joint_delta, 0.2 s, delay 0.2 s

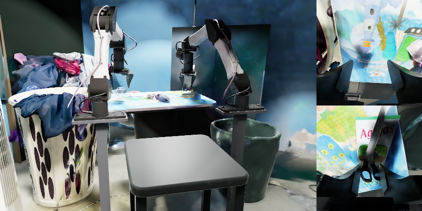R joints 15 125 103 -59 6 38, 415 -195 57, 17 -7 -98, -40 -92 0, 44. L joints -16 108 82 -49 -5 -25, 368 209 79, 27 2 -96, 18 -98 3, 84. Camera -937 274 286, 95 -20 -24, -21 -98 0

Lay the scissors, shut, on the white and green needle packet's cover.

R489500502507478474456 L407494519471492413499
